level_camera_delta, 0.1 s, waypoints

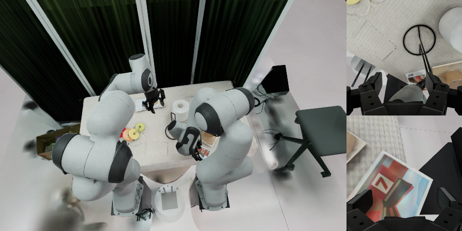R 175 1165 393, 57 79 -23, -3 -26 -96, 85. L -91 881 567, 22 95 -20, 71 -2 70, 59. Camera 1188, 0 86 51, 100 0 0

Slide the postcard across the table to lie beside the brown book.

R534502504500499500500 L500500498499500500501
